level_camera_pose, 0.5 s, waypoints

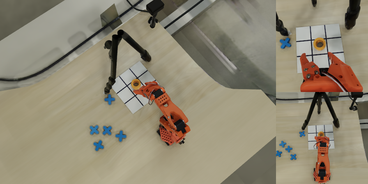R 17 1072 317, -30 83 47, 84 0 54, 51. Camera 1166, 0 96 26, 100 0 0
R504768329470583547584500554051

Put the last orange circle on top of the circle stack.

R507762325472585544585500553052
